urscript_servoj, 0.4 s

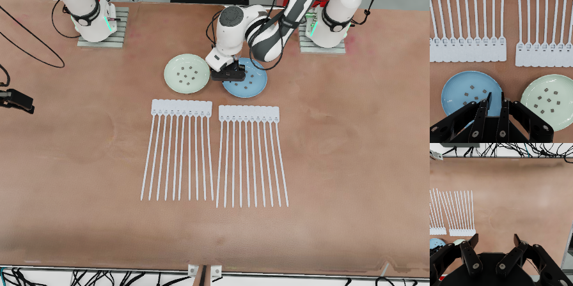R joints 5 8 0 -89 0 93 6, 579 -482 409, -9 0 -100, -3 -100 1, 89. L joints -40 20 -18 -131 9 148 -66, 262 71 64, -1 1 -100, -2 -100 -1, 28. Camera 860 20 1022, -31 1 -95, -2 100 1
servoj([0.0788, 0.1341, -0.0056, -1.5578, -0.0027, 1.6164, 0.1003]) # right
rq_move(0) # right
servoj([-0.7007, 0.3462, -0.3183, -2.2877, 0.1594, 2.5872, -1.1442]) # left
rq_move(176) # left

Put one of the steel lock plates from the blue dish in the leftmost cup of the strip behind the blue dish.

servoj([-0.6722, 0.0717, -0.3940, -2.6208, 0.0055, 2.6731, -1.0864]) # left
rq_move(178) # left
